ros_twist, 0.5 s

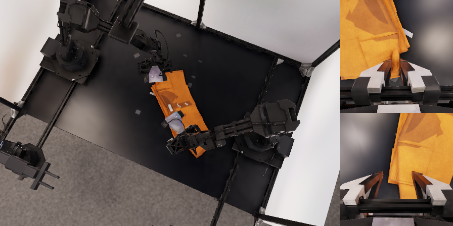R -146 -148 57, 12 24 -96, 87 -50 -1, 55. L 65 63 44, -23 -12 -97, -48 88 1, 12. Camera -354 -192 1281, 23 10 -97, 40 -91 0

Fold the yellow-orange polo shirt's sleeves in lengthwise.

right_twist: {linear: {x: 0.000, y: 0.000, z: -0.041}, angular: {x: 0.00, y: -0.02, z: 0.04}}
right_gripper: {position: 0.056}
left_twist: {linear: {x: 0.000, y: 0.000, z: 0.000}, angular: {x: 0.00, y: 0.00, z: 0.00}}
left_gripper: {position: 0.000}
